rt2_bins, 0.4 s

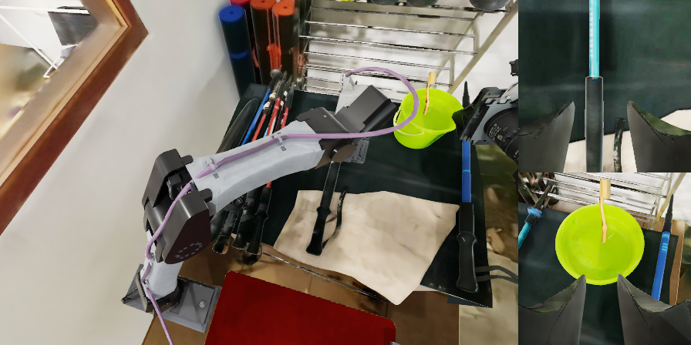R 494 -251 196, 91 20 -36, 21 -98 0, 30. L 424 -29 107, 65 -11 -75, -7 -99 9, 51. Camera 84 22 644, 39 22 -89, 26 -96 -13

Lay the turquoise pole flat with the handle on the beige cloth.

0 128 128 128 128 128 128 166 128 128 128 128 128 128 102
